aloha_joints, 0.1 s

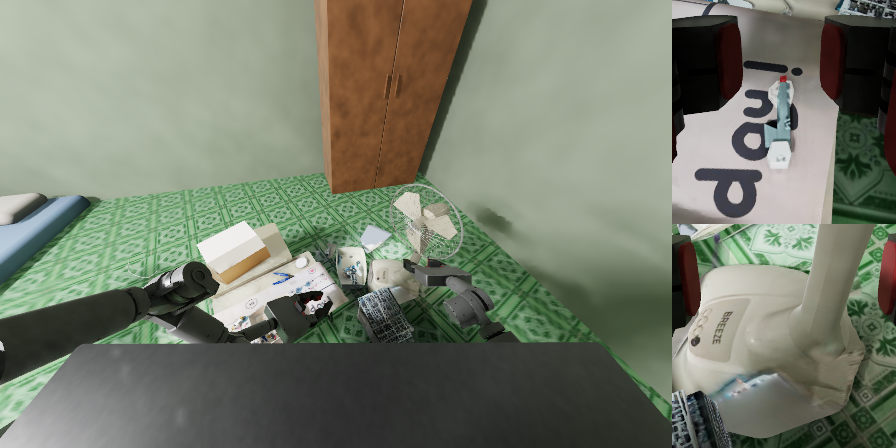R joints 102 -91 74 76 -16 -43 -155, 693 -421 154, 73 -2 -68, -1 -100 2, 106. L joints -135 -95 63 56 42 -47 30, 536 67 59, 54 -62 -57, -75 -66 1, 54. Torso joints 309. Base. Camera 134 -1 995, 71 1 -70, 0 -100 -1
[-2.350, -1.656, 1.096, 0.971, 0.726, -0.815, 0.517, 0.51, 1.774, -1.586, 1.285, 1.324, -0.285, -0.752, -2.714, 1.00, 0.309, 0.000, 0.000, 0.000]

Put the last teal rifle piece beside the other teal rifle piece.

[-2.383, -1.649, 1.091, 1.030, 0.700, -0.828, 0.543, 0.98, 1.774, -1.586, 1.285, 1.324, -0.285, -0.752, -2.714, 1.00, 0.309, 0.000, 0.000, 0.000]
